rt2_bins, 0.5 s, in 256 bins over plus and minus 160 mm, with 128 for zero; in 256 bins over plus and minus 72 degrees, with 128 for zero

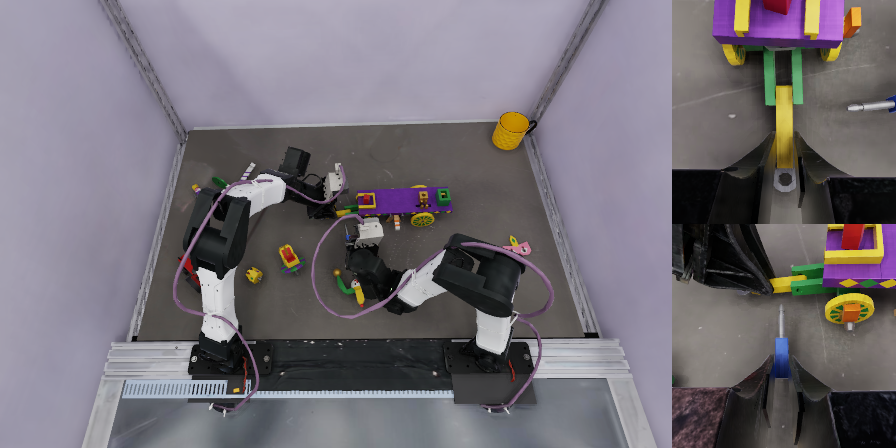R 288 9 55, 93 26 -26, 21 -96 -19, 11. L 395 55 36, 7 -77 -63, -100 -9 0, 14. Camera -162 12 954, 49 4 -87, 0 -100 -4

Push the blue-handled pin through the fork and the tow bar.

0 141 126 117 126 129 127 255 128 128 128 128 128 128 255
